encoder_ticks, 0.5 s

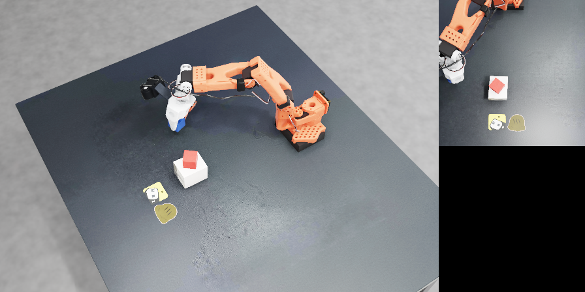R joints 30 37 -33 74 -123, 243 -144 55, 18 -9 -98, 90 43 12, 28. Camera 571 583 1049, -31 -50 -81, -85 52 0
2386,2474,1677,2893,654,28

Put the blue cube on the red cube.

2333,2423,1576,3013,662,0
